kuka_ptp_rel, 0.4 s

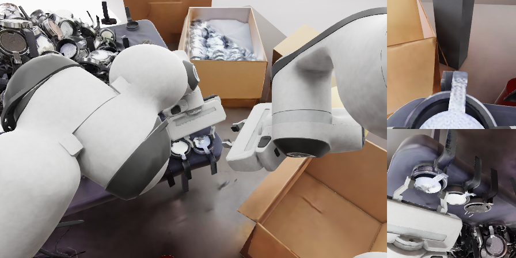R joints -52 -9 69 -153 111 135 84, 421 -116 185, 37 73 -57, -89 46 0, 44. L joints -48 58 32 -82 -58 93 -160, 513 -43 37, -59 -33 -74, -48 88 0, 56. Camera 32 -32 696, 62 2 -78, 2 -100 -1

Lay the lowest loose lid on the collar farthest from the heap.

R: GRIP(44.8)
L: PTP_REL {A1 -0.58, A2 0.38, A3 0.88, A4 0.11, A5 -0.72, A6 -0.52, A7 0.35}
L: GRIP(51.0)
